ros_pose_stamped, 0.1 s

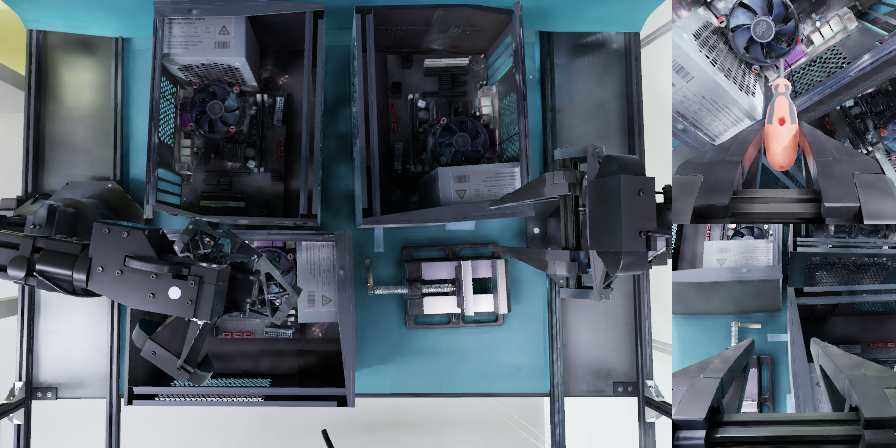R -1 -186 357, 0 71 -70, 100 0 -1, 42. L -45 121 258, 7 1 -100, 58 81 5, 22. Camera -19 14 830, 5 -2 -100, -1 -100 2
right_pose: {position: {x: -0.0009, y: -0.1857, z: 0.3573}, orientation: {x: -0.653, y: -0.651, z: -0.272, w: 0.275}}
right_gripper: {position: 0.0418}
left_pose: {position: {x: -0.0448, y: 0.1210, z: 0.2583}, orientation: {x: 0.308, y: 0.951, z: 0.015, w: 0.031}}
left_gripper: {position: 0.0218}

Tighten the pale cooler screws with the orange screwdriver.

right_pose: {position: {x: -0.0007, y: -0.1858, z: 0.3573}, orientation: {x: -0.653, y: -0.652, z: -0.271, w: 0.275}}
right_gripper: {position: 0.0422}
left_pose: {position: {x: -0.0502, y: 0.1004, z: 0.2654}, orientation: {x: 0.257, y: 0.966, z: 0.004, w: 0.020}}
left_gripper: {position: 0.0000}
